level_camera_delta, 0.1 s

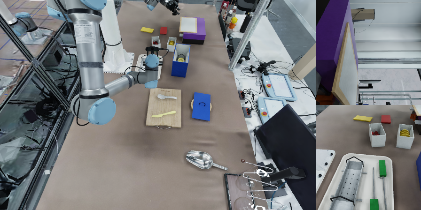R -33 818 928, -2 71 70, 100 1 2, 45. L 220 827 1736, 54 0 -84, 0 -100 0, 37. Camera 994, 1 82 57, 100 -1 0

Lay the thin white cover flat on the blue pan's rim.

R500500500500500500499 L500512500500500500500
